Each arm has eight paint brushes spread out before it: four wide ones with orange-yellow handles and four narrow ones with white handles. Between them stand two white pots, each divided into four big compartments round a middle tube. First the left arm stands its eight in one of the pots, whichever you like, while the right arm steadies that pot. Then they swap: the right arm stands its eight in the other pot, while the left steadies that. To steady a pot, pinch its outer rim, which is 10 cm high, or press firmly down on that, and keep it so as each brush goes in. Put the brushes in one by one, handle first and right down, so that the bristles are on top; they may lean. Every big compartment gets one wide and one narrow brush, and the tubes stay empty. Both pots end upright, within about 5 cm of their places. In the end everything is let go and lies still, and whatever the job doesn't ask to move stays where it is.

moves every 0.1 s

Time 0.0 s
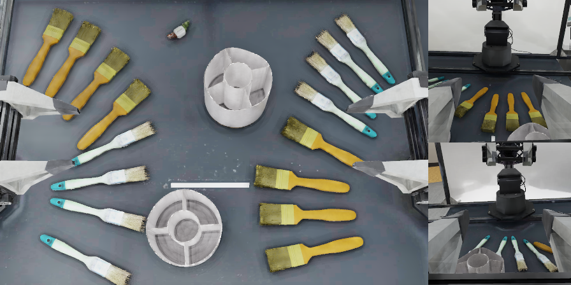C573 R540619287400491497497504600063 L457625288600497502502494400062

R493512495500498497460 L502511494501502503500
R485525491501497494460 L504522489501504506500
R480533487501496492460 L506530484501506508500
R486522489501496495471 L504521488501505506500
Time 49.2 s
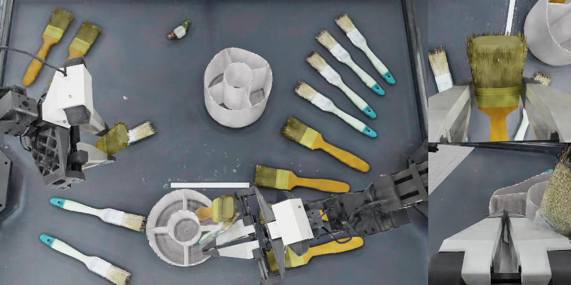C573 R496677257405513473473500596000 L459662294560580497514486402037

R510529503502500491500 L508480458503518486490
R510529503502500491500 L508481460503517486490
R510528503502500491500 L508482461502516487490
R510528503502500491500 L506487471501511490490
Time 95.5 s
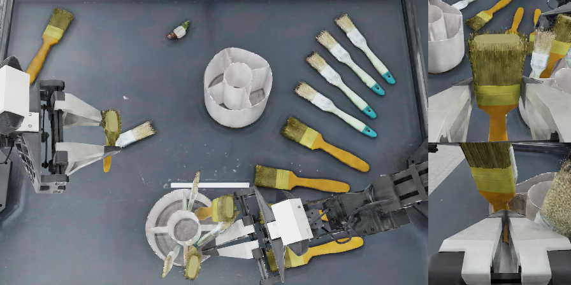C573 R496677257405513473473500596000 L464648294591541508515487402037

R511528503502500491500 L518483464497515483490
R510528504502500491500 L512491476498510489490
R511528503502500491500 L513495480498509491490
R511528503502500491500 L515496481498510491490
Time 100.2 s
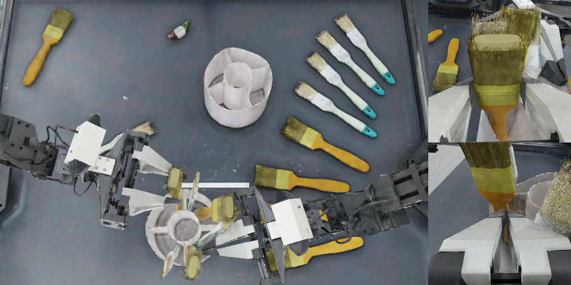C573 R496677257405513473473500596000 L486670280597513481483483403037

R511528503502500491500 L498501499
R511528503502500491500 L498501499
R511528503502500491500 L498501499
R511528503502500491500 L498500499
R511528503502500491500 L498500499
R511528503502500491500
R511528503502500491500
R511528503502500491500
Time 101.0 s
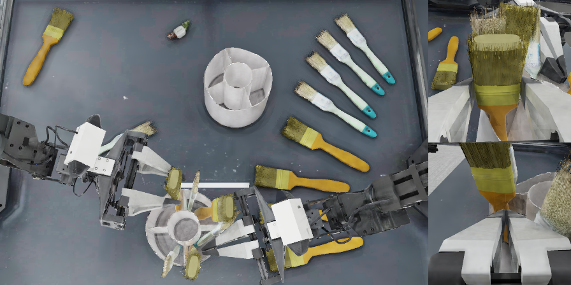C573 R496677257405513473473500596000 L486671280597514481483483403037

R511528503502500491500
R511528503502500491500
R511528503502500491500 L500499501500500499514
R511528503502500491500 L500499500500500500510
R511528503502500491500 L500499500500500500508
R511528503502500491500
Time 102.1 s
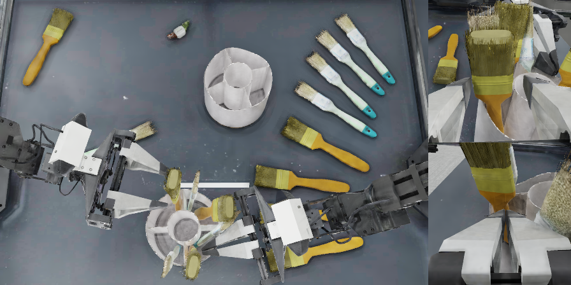C573 R496677257405513473473500596000 L481669280597515480483484403046

R511528503502500491500 L476495510501495509500
R511528503502500491500 L472495512501491516500
R511528503502500491500 L469497519502488519500
R511528503502500491500 L470503524502487520500
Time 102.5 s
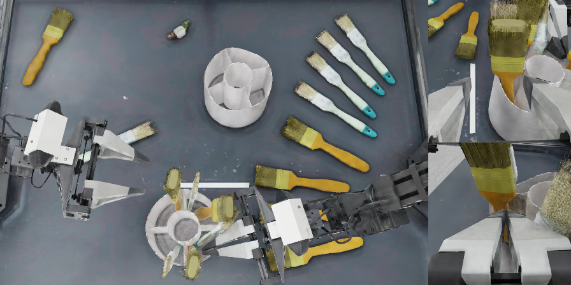C573 R496677257405513473473500596000 L470666286595531491496485401046

R511528503502500491500 L473510530502485520512
R511528503502500491500 L474513534502484520512
R511528503502500491500 L474515536502484520506
R511528503502500491500 L475514537502484520500
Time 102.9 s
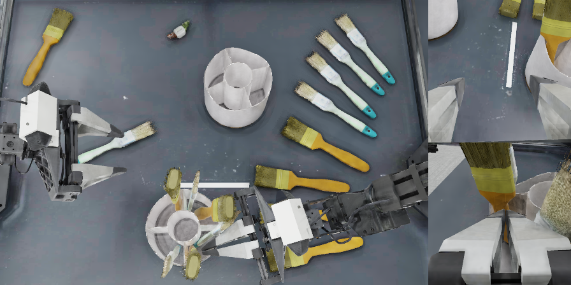C573 R496677257405513473473500596000 L460670297585553508517489402057

R511528503502500491500 L485509525501489513500
R511528503502500491500 L488506525500489512500
R511528503502500491500 L486506529500488514500
R511528503502500491500 L490504524500490511500
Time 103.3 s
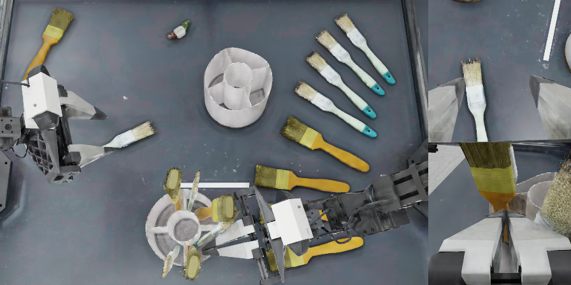C573 R496677257405513473473500596000 L453674306573566519531494405057

R511528503502500491500 L488504526500489511500
R510528504502500491500 L485505529499487513500
R511528503502500491500 L489504525499490510500
R511528503502500491500 L488505527498489511500
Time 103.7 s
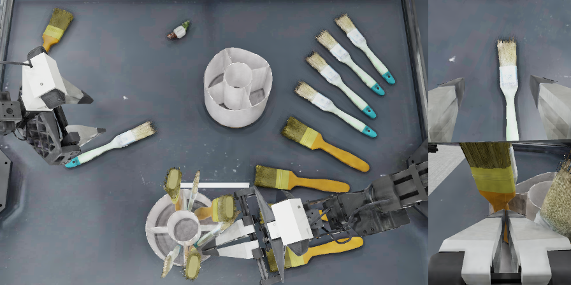C573 R496677257405513473473500596000 L448676313561575527543498410057

R511528503502500491500 L485506530496487514500
R511528503502500491500 L489505524497489511500
R511528503502500491500 L488506525496488511500
R511528503502500491500 L486507528494487513500
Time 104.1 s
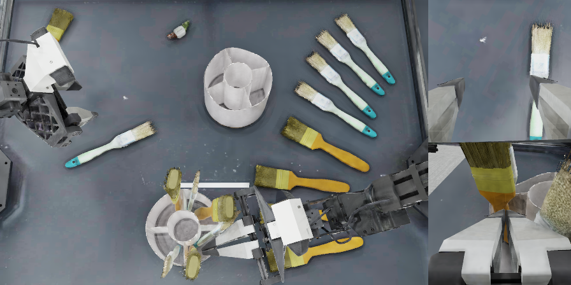C573 R496677257405513473473500596000 L442678321546584530554501416057

R511528503502500491500 L488506524495489510500
R511528503502500491500 L486506526494489510500
R511528503502500491500 L485507529492488512500
R511528503502500491500 L489505524494489509500
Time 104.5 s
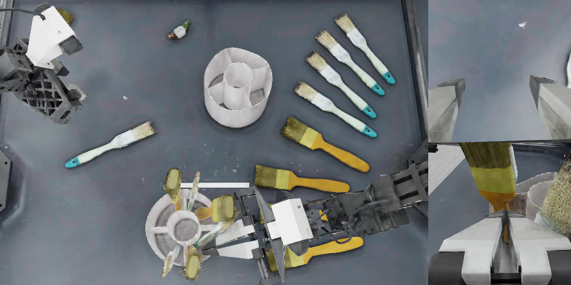C573 R496677257405513473473500596000 L436680330530591529565503424057

R511528503502500491500 L487506525493488509500
R511528503502500491500 L485508528491487510500
R511528503502500491500 L487506524493489508500
R511528503502500491500 L485506526491488508500
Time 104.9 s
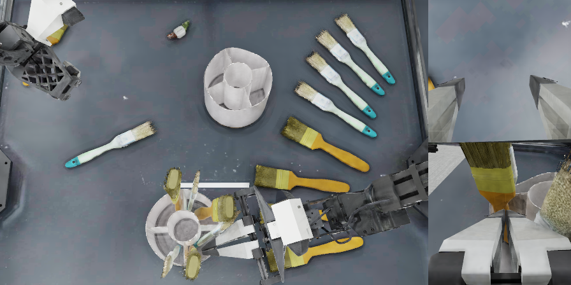C573 R496677257405513473473500596000 L430683337517596524574504433057

R511528503502500491500 L484507529489487509500
R511528503502500491500 L487505524491489507500
R511528503502500491500 L486506525490489506500
R511528503502500491500 L484507528488488507500
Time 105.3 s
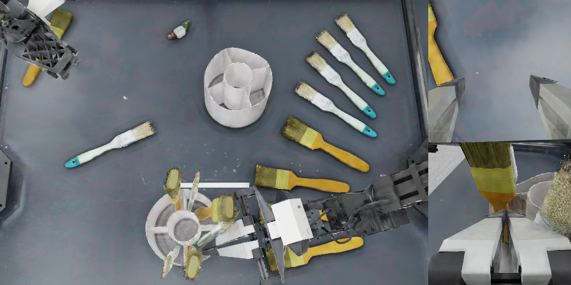C573 R496677257405513473473500596000 L425685345506599514582503443057

R511528503502500491500 L487506524491490505500
R511528503502500491500 L485506526490489505500
R511528503502500491500 L484507529487488506500
R511528503502500491500 L486505523489490504500
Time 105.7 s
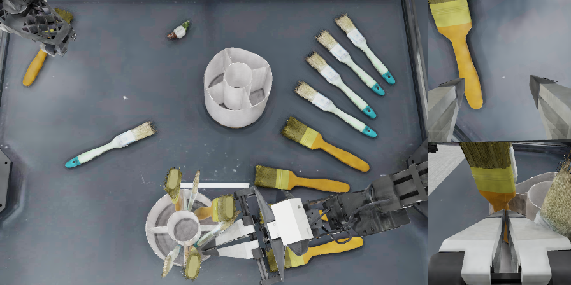C573 R496677257405513473473500596000 L419687353499600501589502454057

R511528503502500491500 L486507524490490503500
R511528503502500491500 L490509523491492503500
R511528503502500491500 L491510523491492503500
R511528503502500491500 L492507519493494502500
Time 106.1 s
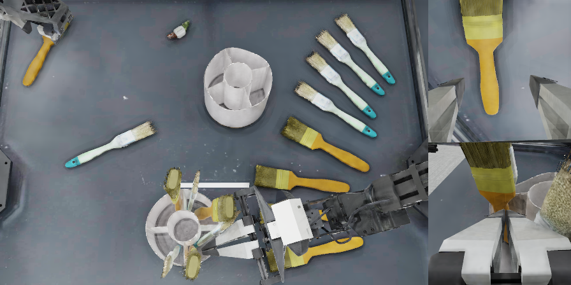C573 R496677257405513473473500596000 L415690360496599491592500461057

R511528503502500491500 L496508514496496501500
R511528503502500491500 L500510511498498500500
R510528504502500491500 L501510510
R511528503502500491500 L501508509
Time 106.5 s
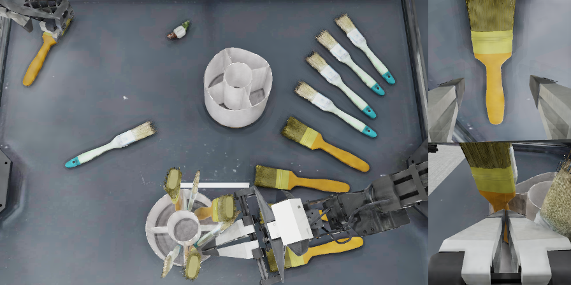C573 R496677257405513473473500596000 L414694363495599487593499464057

R511528503502500491500 L501506509
R511528503502500491500 L501507509499499500500
R511528503502500491500 L501507509
R511528503502500491500 L500506508
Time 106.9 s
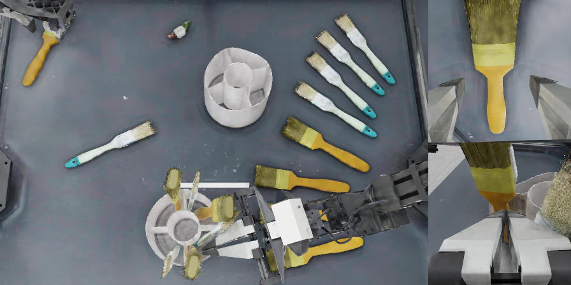C573 R496677257405513473473500596000 L414696364495599486593499464057

R511528503502500491500 L500503506
R511528503502500491500 L500500505
R511528503502500491500 L501499505
R511528503502500491500 L501499505
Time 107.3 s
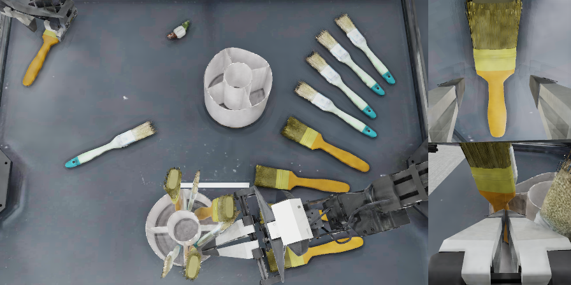C573 R496677257405513473473500596000 L415697365496599486593499464057

R511528503502500491500 L500500503
R511528503502500491500 L500499502
R511528503502500491500
R511528503502500491500
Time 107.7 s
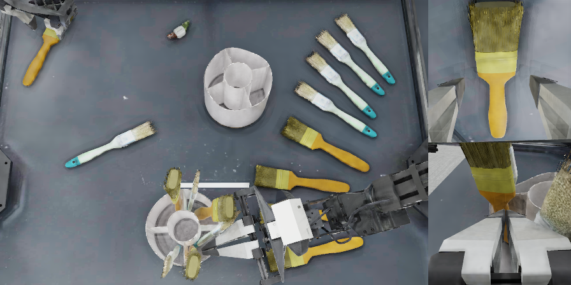C573 R496677257405513473473500596000 L415697366496599486594499465057

R511528503502500491500
R511528503502500491500
R511528503502500491500 L501508503
R511528503502500491500 L501515506500499500500
R511528503502500491500 L502517507
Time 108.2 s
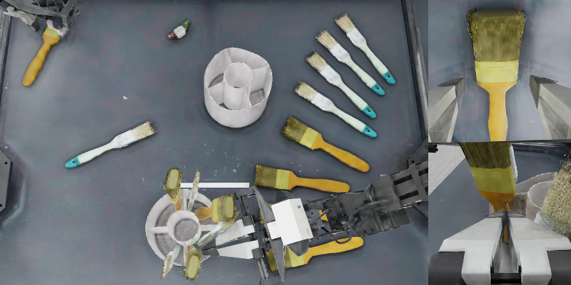C573 R496677257405513473473500596000 L415700367496599485594499465057

R511528503502500491500 L501515507
R511528503502500491500 L502511506
R511528503502500491500 L501508505
R511528503502500491500 L501504503500500500460
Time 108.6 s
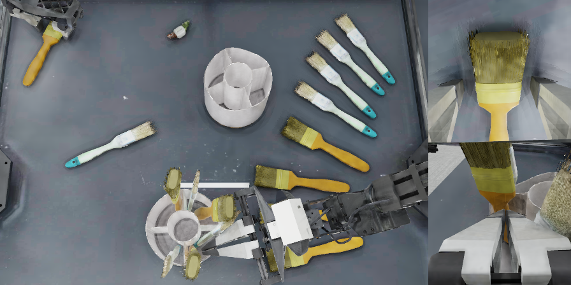C573 R496677257405513473473500596000 L415704368496599485594499465057

R511528503502500491500 L501501501500500500460
R511528503502500491500 L500500501501500500460
R511528503502500491500 L500499501501500500464
R511528503502500491500 L500499500501500500464
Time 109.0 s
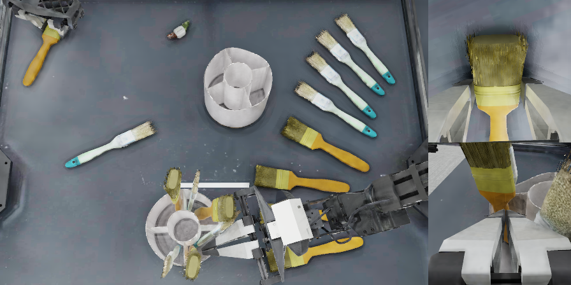C573 R496677257405513473473500596000 L415704369496599485594499465036

R511528503502500491500 L500499500501500500464
R511528503502500491500 L503480493505501497490
R511528503502500491500 L507460486509503494490
R511528503502500491500 L512458477512506491490
R511528503502500491500 L516468468512509491490
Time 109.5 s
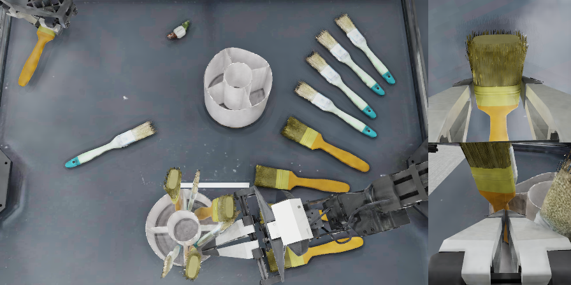C573 R496677257405513473473500596000 L417694364502600496592496462036

R511528503502500491500 L516480468510508492490
R511528503502500491500 L516483467509509493490
R511528503502500491500 L516484465510511492490
R511528503502500491500 L514486469509510493490
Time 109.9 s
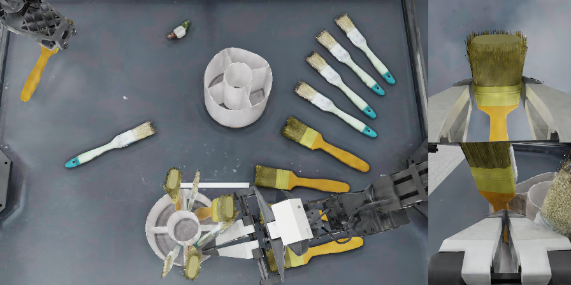C573 R496677257405513473473500596000 L423687354511599508587494452036

R511528503502500491500 L515486467509511492490
R511528503502500491500 L515486465509512492490
R510528504502500491500 L513489471507510494490
R511528503502500491500 L513490469507511494490
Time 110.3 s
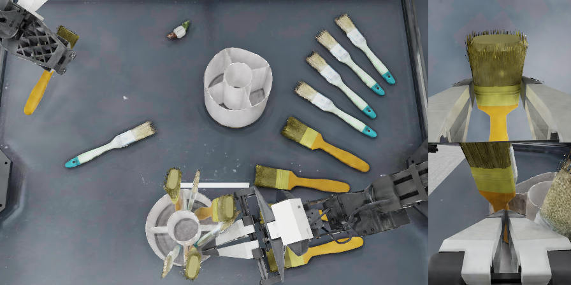C573 R496677257405513473473500596000 L428682344522596517580492441036

R511528503502500491500 L514488467508513492490
R511528503502500491500 L512490473506511493490
R511528503502500491500 L512490471506512493490
R511528503502500491500 L513490468507513492490
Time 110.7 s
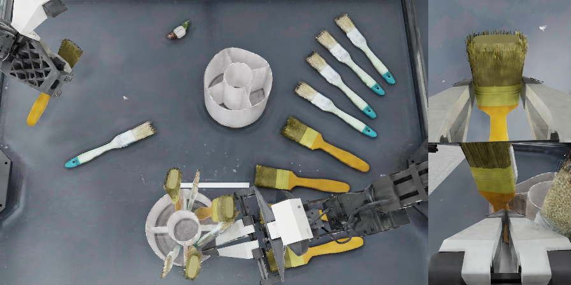C573 R496677257405513473473500596000 L432677334533592522570492429036

R511528503502500491500 L511493474505511494490
R511528503502500491500 L512492472505513494490
R511528503502500491500 L512490469506514493490
R511528503502500491500 L510493475504511494490
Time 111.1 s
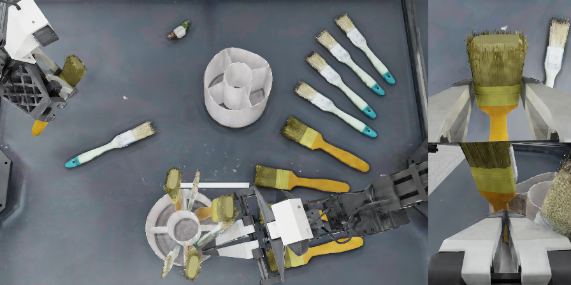C573 R496677257405513473473500596000 L437672325545586524558492419036

R510528504502500491500 L512493473504513493490
R511528503502500491500 L512492471505514492490
R511528503502500491500 L510495476504512494490
R511528503502500491500 L511494474504513494490
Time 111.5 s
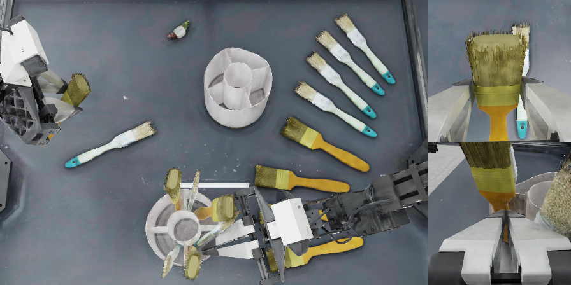C573 R496677257405513473473500596000 L441668316556580522545493411036

R511528503502500491500 L512492471504514493490
R511528503502500491500 L516489464505518491490
R511528503502500491500 L516489462506519490490
R511528503502500491500 L516488463506519489490
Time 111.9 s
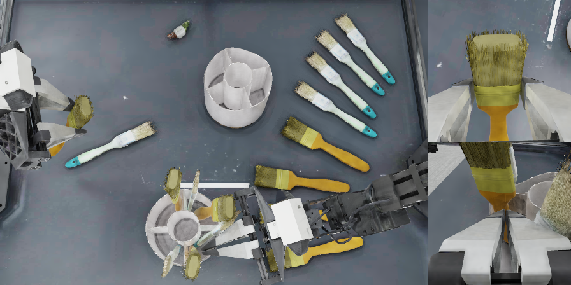C573 R496677257405513473473500596000 L446663305570570515525495403036

R511528503502500491500 L516487463505519489490
R511528503502500491500 L510494476503512494490
R511528503502500491500 L511494475502511493490
R511528503502500491500 L513492471503513492490
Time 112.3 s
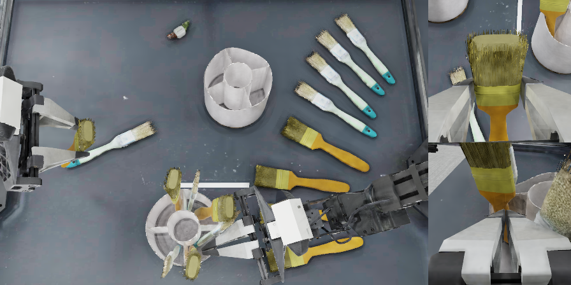C573 R496677257405513473473500596000 L450658295579561506508498400036

R511528503502500491500 L510495476503511494490
R511528503502500491500 L511495474503511493490
R511528503502500491500 L513492472504512491490
R511528503502500491500 L511494474503510493490
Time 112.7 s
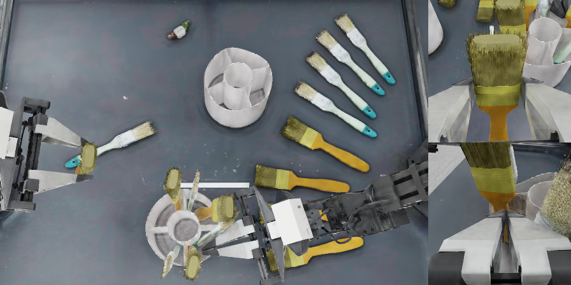C573 R496677257405513473473500596000 L454653286586551496494503400037

R511528503502500491500 L511494472503511493490
R511528503502500491500 L513493470503511491490
R511528503502500491500 L512495472503510492490
R511528503502500491500 L513493470502509491490
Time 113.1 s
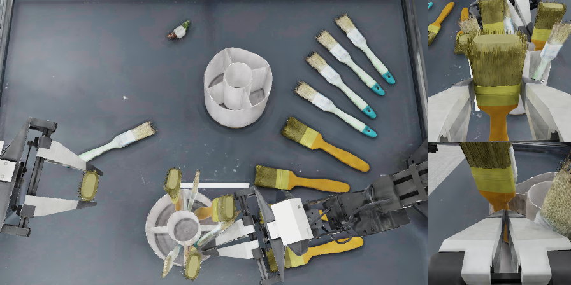C573 R496677257405513473473500596000 L458649277591540487483508402037

R511528503502500491500 L515492468502509490490
R511528503502500491500 L514492470502507491490
R511528503502500491500 L516492469501505490490
R511528503502500491500 L520490471499502489490
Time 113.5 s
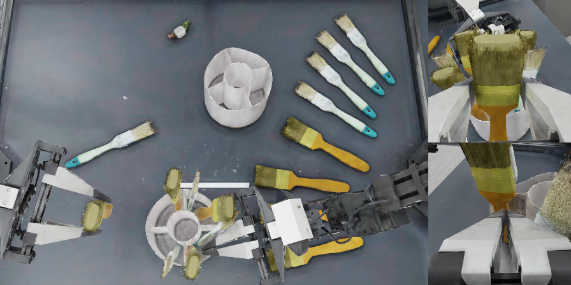C573 R496677257405513473473500596000 L462646268593530480476513404037

R511528503502500491500 L521488471498502489490
R511528503502500491500 L516491479499502492490
R511528503502500491500 L517495486499500493490
R511528503502500491500 L518496490499498493490
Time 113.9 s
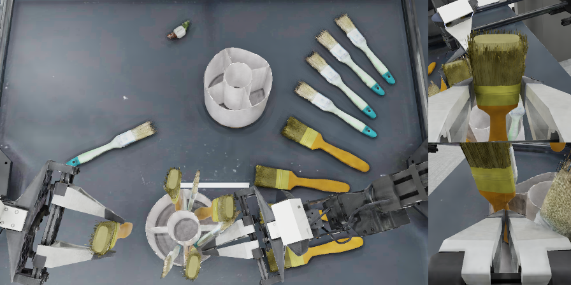C573 R496677257405513473473500596000 L469643261596518479477514404037

R511528503502500491500 L518497490499497494490
R511528503502500491500 L515498489499498495490
R511528503502500491500 L513498491499499496490
R511528503502500491500 L511499493500499497490
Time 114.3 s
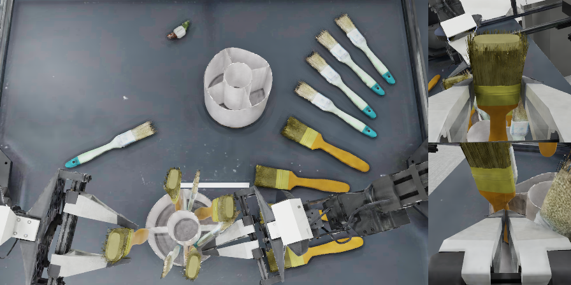C573 R496677257405513473473500596000 L473642259598512482480515403037

R511528503502500491500 L511499494500499497490
R511528503502500491500 L510499493499499497490
R511528503502500491500 L510499492499499497490
R511528503502500491500 L508499493
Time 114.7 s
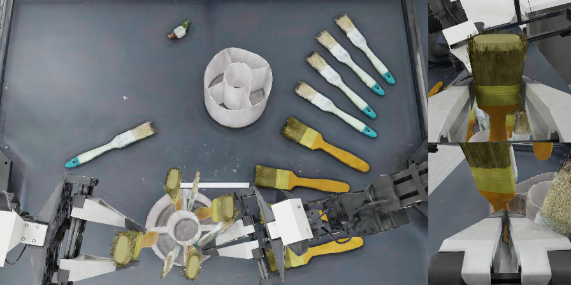C573 R496677257405513473473500596000 L476641258598509484483515403037

R511528503502500491500 L505500495
R511528503502500491500 L503501496
R511528503502500491500 L503501497
R511528503502500491500 L503501497
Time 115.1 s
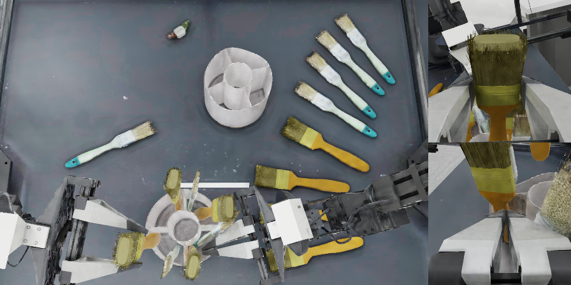C573 R496677257405513473473500596000 L476641257598508484483515403037

R511528503502500491500 L502501496
R511528503502500491500 L502500497
R511528503502500491500 L501501498
R511528503502500491500
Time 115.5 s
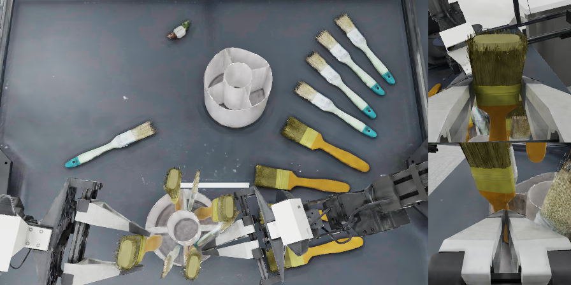C573 R496677257405513473473500596000 L477641257598508484483515403037

R511528503502500491500
R511528503502500491500
R511528503502500491500 L500514501
R511528503502500491500 L500529503500499499490
R511528503502500491500 L499541505
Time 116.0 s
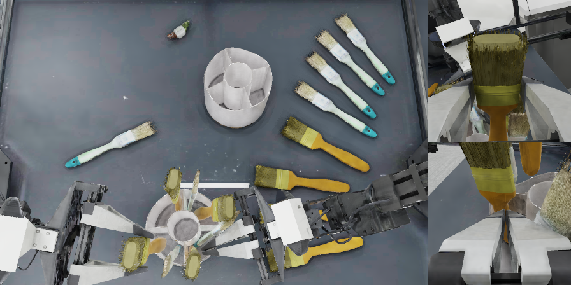C573 R496677257405513473473500596000 L478646256598506484483514402037

R511528503502500491500 L497546506
R511528503502500491500 L496543506
R511528503502500491500 L496538508
R511528503502500491500 L497531509
